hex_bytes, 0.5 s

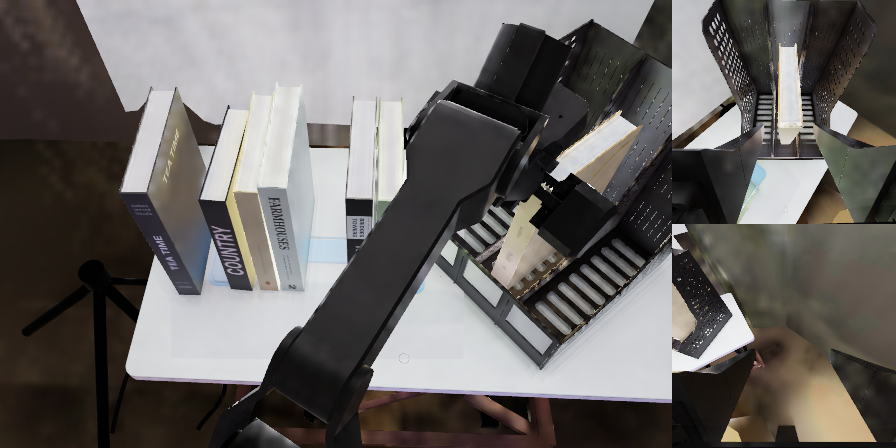R 502 448 -33, 43 65 63, 82 1 -57, 86. L 196 485 368, 54 73 42, 62 -1 -79, 56. Camera 736, -3 84 55, 100 3 0

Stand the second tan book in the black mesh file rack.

8008008008008008000007F67F5683800800800555
